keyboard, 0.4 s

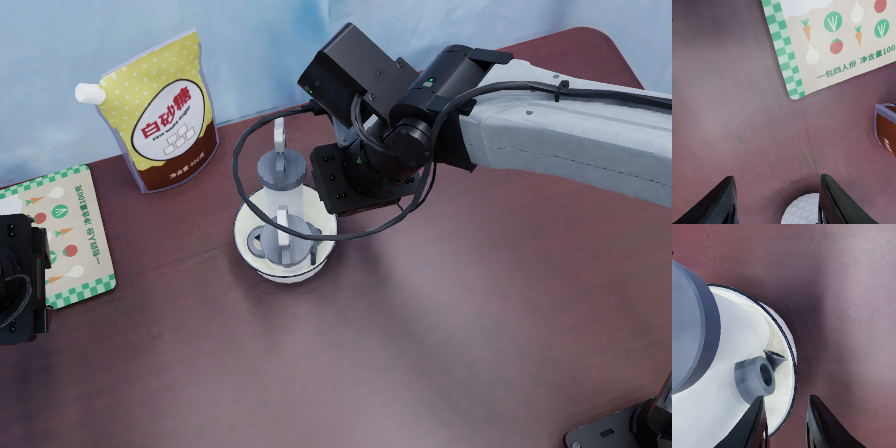R 3 603 310, -34 93 15, 89 26 37, 22. L -275 546 185, -2 97 24, -11 -24 96, 41. Camera 710, 0 91 42, 100 0 0

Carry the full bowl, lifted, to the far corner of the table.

L> x1
